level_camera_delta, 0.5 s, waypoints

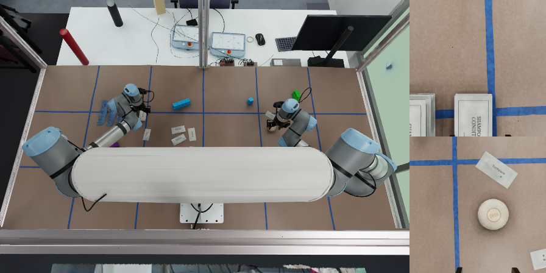R 459 1424 589, 0 100 0, 100 0 -4, 58. L -411 1529 738, 0 100 0, 100 0 -6, 59. Camera 1564, 1 94 35, 100 -1 0

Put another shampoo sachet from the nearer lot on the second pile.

R500500500500500500499 L659489385500573500499
